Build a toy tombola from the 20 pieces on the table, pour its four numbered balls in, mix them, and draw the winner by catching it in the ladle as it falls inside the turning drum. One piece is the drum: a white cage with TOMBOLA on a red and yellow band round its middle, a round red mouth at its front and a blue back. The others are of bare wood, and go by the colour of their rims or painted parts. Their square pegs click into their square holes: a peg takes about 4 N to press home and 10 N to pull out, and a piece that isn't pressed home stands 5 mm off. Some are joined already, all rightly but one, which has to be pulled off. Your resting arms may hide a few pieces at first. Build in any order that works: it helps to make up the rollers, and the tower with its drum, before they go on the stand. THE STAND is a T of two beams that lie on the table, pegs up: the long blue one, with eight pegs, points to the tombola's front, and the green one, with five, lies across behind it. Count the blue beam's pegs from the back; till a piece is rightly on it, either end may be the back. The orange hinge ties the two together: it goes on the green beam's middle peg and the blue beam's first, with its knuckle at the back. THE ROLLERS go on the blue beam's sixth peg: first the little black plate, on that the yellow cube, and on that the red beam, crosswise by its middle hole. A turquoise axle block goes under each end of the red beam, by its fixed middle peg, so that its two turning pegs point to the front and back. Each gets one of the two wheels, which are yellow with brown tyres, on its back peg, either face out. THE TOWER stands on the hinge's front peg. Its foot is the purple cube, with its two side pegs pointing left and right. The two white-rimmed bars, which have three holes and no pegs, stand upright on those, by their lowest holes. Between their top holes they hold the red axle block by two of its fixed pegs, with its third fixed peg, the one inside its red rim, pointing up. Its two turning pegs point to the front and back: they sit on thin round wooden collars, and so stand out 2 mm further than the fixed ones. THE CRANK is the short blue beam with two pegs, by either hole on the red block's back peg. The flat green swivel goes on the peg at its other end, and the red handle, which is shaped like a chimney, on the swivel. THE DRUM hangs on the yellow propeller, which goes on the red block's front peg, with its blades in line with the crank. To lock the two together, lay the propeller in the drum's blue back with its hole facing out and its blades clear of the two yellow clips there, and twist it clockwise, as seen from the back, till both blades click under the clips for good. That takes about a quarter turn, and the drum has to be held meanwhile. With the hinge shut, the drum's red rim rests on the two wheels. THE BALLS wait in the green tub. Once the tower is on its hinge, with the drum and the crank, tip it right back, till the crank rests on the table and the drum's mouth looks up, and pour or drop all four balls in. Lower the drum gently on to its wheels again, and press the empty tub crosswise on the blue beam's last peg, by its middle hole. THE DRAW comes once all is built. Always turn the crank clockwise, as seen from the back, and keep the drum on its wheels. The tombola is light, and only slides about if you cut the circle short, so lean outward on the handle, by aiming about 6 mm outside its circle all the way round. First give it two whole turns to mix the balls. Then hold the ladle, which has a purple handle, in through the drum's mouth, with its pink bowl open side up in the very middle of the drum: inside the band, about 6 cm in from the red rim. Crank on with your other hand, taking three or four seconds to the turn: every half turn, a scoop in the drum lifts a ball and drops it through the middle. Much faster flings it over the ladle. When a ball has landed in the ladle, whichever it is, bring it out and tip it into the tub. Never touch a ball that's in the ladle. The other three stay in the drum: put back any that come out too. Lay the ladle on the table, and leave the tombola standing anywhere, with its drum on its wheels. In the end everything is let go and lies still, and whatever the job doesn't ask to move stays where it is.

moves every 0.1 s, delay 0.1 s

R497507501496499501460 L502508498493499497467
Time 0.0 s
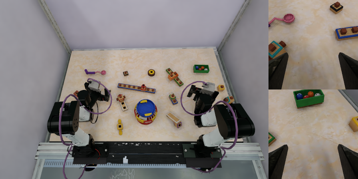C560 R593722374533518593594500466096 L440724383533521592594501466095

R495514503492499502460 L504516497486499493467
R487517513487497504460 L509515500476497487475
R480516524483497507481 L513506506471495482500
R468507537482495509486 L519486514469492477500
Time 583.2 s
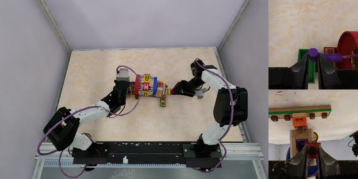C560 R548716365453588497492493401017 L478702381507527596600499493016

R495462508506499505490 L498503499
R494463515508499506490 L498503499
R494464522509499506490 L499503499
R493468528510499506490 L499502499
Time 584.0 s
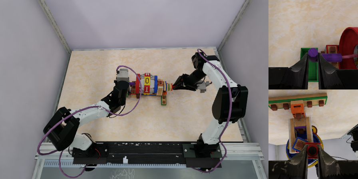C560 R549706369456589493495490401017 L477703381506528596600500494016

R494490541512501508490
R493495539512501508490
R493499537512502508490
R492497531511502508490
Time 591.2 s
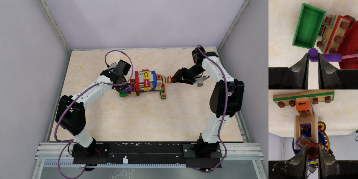C560 R548706380450587502494498400017 L475713374502589545588477541016

L517505471454502465490
L513500471455505469490
L510496473457509472490
L508492478461511475490
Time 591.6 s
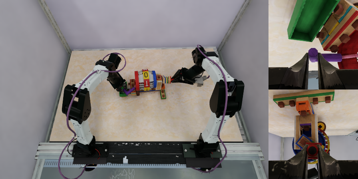C560 R548706380450587502494498400017 L476718372528596508580472554016

L507490479465512477490
L506491482469510479490
L505492486472508482490
L504494490481505488490
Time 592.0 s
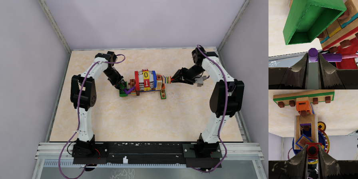C560 R548706380450587502494498400017 L477721373547586478579471554016

L503496494488502495490
L503495494493500498490
L502494494495500500490
L502494493494500500490
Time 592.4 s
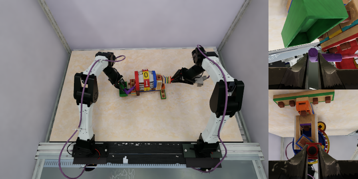C560 R548706380450587502494498400017 L477721374550582473578471555016

L502494493494500500490
L502494493494500500490
L502494493494500500490
L502494492494500500490
L502495491494500500490
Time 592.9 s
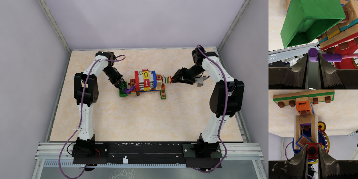C560 R548706380450587502494498400017 L477721374550582473578471555016

L502496492495500500490
L502497494497500499490
L502498497
L502498499
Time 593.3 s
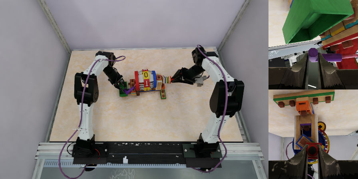C560 R548706380450587502494499400017 L477720372549581469579474556016

L502499499
L502499500
hold
hold
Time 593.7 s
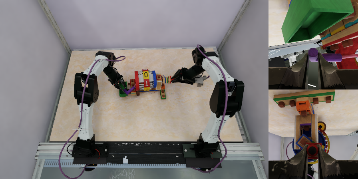C560 R548706380450587502494499400017 L477719372550581469578473556016

hold
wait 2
R500501496499496500490 L496500497499501502490
R500500493499491500490 L492499495498501503490
R500500493499489500490 L479498494498503507490
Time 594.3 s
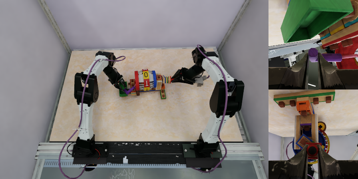C560 R547706381450587502494499400017 L477719372550581469578473556016

R500500492498487500490 L468497493499504511490
R500500492498488500490 L453495499505506518490
R500500491497488500490 L443493507512507524490
R499499489497491500490 L440488522525509530490
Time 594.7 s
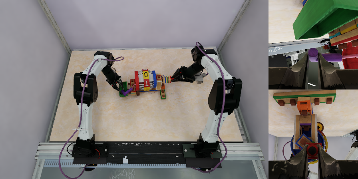C560 R548706382451587499503500400017 L472719371544583466581480555016

R499498487496495501490 L439484532536511535490
R499493489496496501490 L448471547552511538490
R499488493495496501490 L456462561565512540490
R498485500495496501490 L469452561575511538490
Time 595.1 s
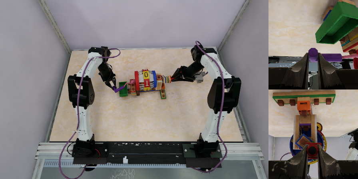C560 R548706382451587497505500400017 L458716377517598491589488544016

R497485505496496501490 L483444561582511536490
R497490506496496501490 L491439553585509530490
R497493505496496501490 L495430548588506525490
R497497507497496501490 L496435537584503518490
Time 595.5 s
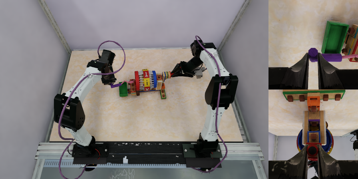C560 R547703388451587498505500400017 L456707381496586550598493520015

R497500508498496501490 L496441523581502512490
R497504510499497501490 L494460509567501509490
R497508511500497502490 L493473498556501507490
R497512510501497502490 L493483495540500505490
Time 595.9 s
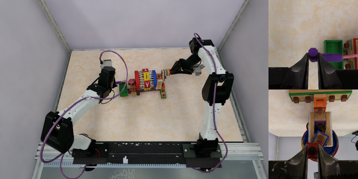C560 R547705394452587497506500400017 L456705383495553585600497508015

R497515509501497502490 L492488496525498503490
R497517507502497502490 L493478506518495500490
R497519506502497501490 L494474510513494500490
R498521502503497501490 L494476509511494499490
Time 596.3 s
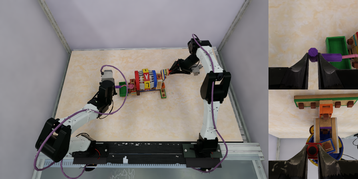C560 R546709397451587498506500400017 L455709379497538592600499503016

R499525498502497501490 L494478508510494499490
R500527492501497501490 L493479508510494499490
R500521489502497501490 L493479508510494499490
R501515486503497501490 L494480507509495499490
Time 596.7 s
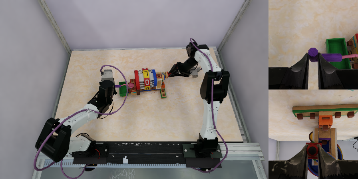C560 R546718396451587495506498400017 L455708380496536593600500504016

R502509484505497501490 L496484506508496499490
R502506481505497500490 L498488504505498499490
R503507476502497499490 L500494502503499499490
R503504472500497499490
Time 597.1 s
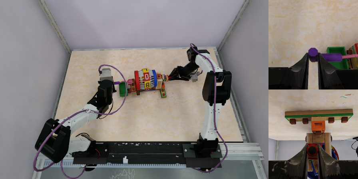C560 R547720392449586497505500400017 L454703381493529595600498508016

R503502468498497499490
R503497463496497498490 L501503499
R503493460494497498490 L500503499
R503488459493496498490 L500503499
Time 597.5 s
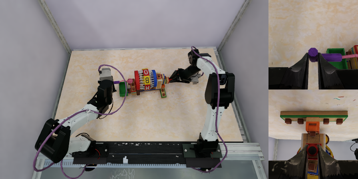C560 R547720388449586501505504400017 L454702382492528596600498509016

R503483460493496498490 L500503499
R503478462492496499490 L501503499
R502474462492496499490 L501503499
R502470467492496499490 L501503499
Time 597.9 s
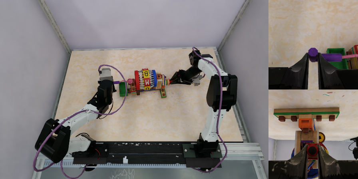C560 R548718384450587500504502400017 L454703382492528596600498509016

R501466471493496499490 L501502499
R500464477494496500490 L501502500
R499463482495496500490
R498464489497496501490
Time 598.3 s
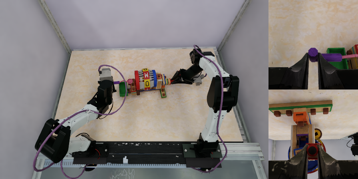C560 R548713382451587496505498400017 L454703381492529596600498509016

R497467495497496501490
R497475499497496502490
R496484500494496502490
R495492500493496502490
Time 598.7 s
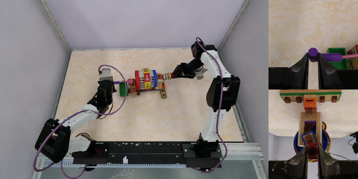C560 R548704387452588500505503400017 L454703381492529596600498509016

R495493503494496502490
R495497506496496502490
R495500510498496503490
R495506507499496503490
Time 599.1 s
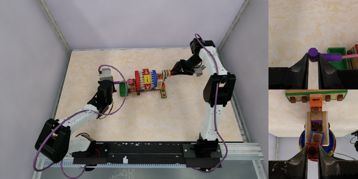C560 R548704392452588497505500400017 L454703381492529595600498508016

R495511505500497503490
R496508498499497502490
R496505493497497502490
R497504491496497502490
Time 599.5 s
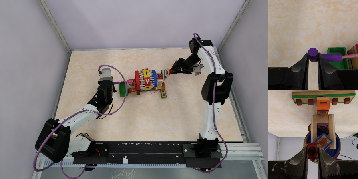C560 R547706395452588498505501400017 L454703381492529595600498508016

R497503491496497502490
R497503491496497502490
R497503490496497502490
R497502490496497502490
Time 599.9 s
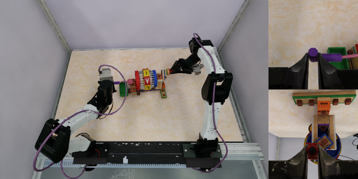C560 R547706396452588499505501400017 L454703381492529595600498508016

R497502490496497502490
R497502490496497502490
R497502491497497502490
R497501492497497502490
R497501492497497502490
R497501492497498502490
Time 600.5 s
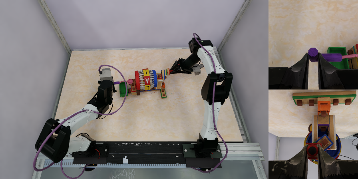C560 R547707396451587498506502400017 L454703381492529595600498508016

R498501492497498501490
R498501492497499500490
R498501493497499500490
R498501494
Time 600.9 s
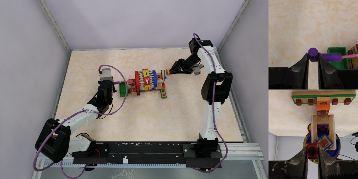C560 R547707395450587497507501400017 L454703381492529595600498508016

R499501495
R499501497
R499500498
hold
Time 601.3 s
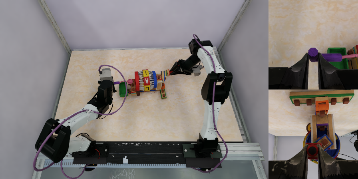C560 R547707394450586495508499400017 L454703381492529595600498508016

hold
hold
hold
hold
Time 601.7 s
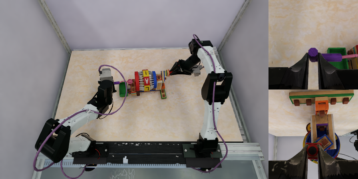C560 R547707394450586495508499400017 L454703381492529595600498508016

hold
hold
hold
hold
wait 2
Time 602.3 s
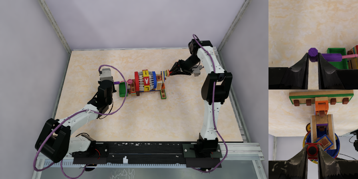C560 R546707393450586494508498400017 L454703381492529595600498508016

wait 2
R501499502
R501499502
R501498504
R501497507502500500490
R500504512504500500490
R500511518505500501490
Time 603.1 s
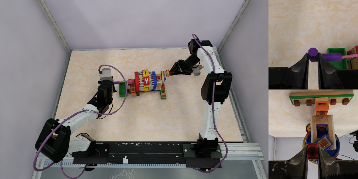C560 R546707393451587495508499400017 L454703381492529595600498508016

R500520518505500502490
R500527518505500502490
R500531513504500502490
R501532508503501502490
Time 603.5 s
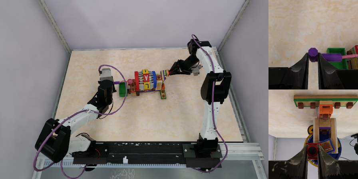C560 R546710395451587497509501400017 L454703381492529595600498508016

R502529501503501502490
R502524498504501502490
R503513496506501502490
R504504503510502502490
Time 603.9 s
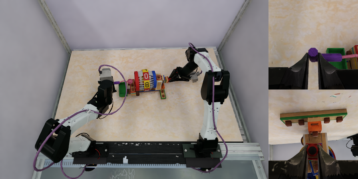C560 R546720389452587489510493401017 L454703381492529595600498508016

R504503502510502501490
R504504496507502501490
R505501489504502501490
R505499484502502501490
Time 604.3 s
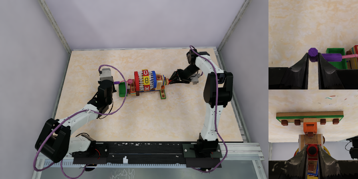C560 R547720386451587494510499400017 L454703381492529595600498508016

R505495482500502501490
R505491481499502501490
R505486482498502500490
R505482483497501500490
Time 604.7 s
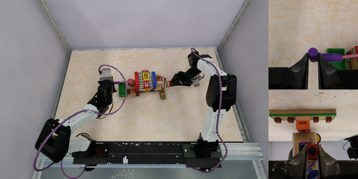C560 R547719381451587495509499400017 L454703381492529595600498508016

R505476486497501500490
R504471489
R504466495
R503462502
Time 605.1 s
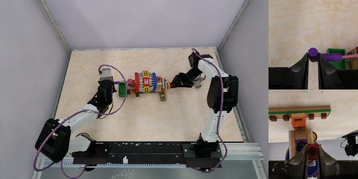C560 R547716376452587490509493401017 L454703381492529595600498508016

R502462508503502502490
R501463512503502502490
R500467519504502503490
R499472523504502503490
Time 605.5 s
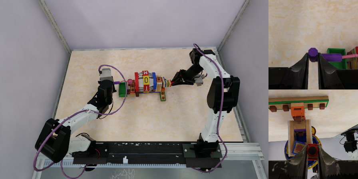C560 R547708377453588490510494401017 L454703381492529595600498508016

R499482525502502503490
R499489526501502503490
R498492531503502503490
R498494536506502504490
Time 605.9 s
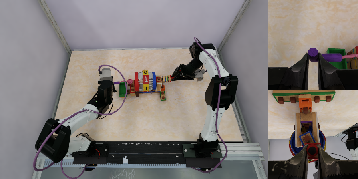C560 R547704382453588490510494401017 L454703381492529595600498508016

R499501535507503504490
R499508534507503504490
R499508527506503504490
R499508523505503504490
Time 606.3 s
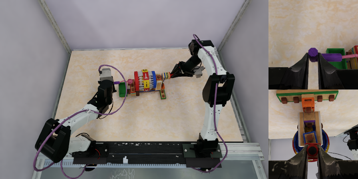C560 R547704387453588490511495401017 L454703381492529595600498508016

R500508521504503504490
R500508520504503504490
R500508520504503504490
R500507520504504504490
